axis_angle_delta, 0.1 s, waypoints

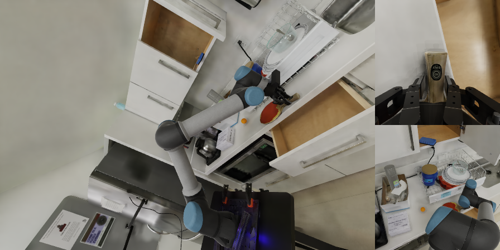R 640 -336 24, 0 0 -100, -100 -1 0, 31. Camera -5 -777 551, 49 86 -16, 30 -34 -89

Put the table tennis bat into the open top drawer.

position: -0.6 -0.1 1.6; rotation: 0.04 0.73 0.68 0.1; gripper: 0.0
